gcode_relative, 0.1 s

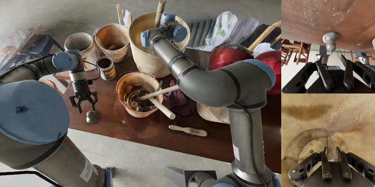R 721 -132 52, -33 6 -94, -69 67 28, 38. L 377 291 96, -77 -15 -62, 20 -98 -1, 67. Camera 151 1 790, 43 -1 -90, 0 -100 0

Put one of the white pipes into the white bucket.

T1 G91 G1 X2.2 Y-0.3 Z5.8
T2 G91 G1 X0.0 Y0.0 Z0.0 A0.0 B0.0 C0.0 S66.9
